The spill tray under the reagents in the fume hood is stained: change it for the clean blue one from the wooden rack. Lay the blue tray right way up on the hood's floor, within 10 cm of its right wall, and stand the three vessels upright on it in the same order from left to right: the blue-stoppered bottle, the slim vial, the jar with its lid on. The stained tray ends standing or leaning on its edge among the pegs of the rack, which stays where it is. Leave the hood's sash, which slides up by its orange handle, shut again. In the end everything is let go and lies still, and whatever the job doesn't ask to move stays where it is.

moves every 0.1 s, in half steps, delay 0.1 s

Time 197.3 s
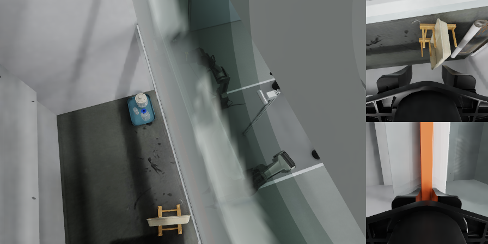C567 R463691406406482470517402506018 L529779261420557479522494403058

L550502570511480512500
L522508535507486504500
L500514506503490499500
L484520490498496495500
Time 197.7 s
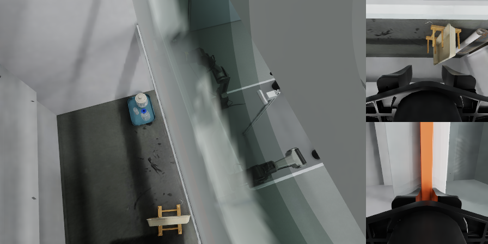C567 R463691406406482470517402506018 L539776274418551475531503405058

L481524487498498493500
L479524487498498493500
L479522487496498494500
L481518487498500495500
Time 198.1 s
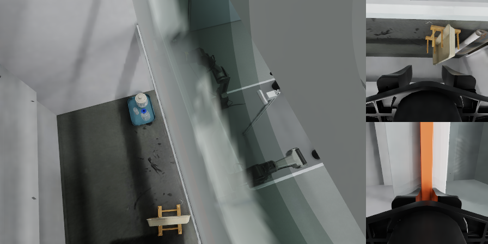C567 R463691406406482470517402506018 L539777273418552474532503405058

L486512491
L493506496
hold
hold
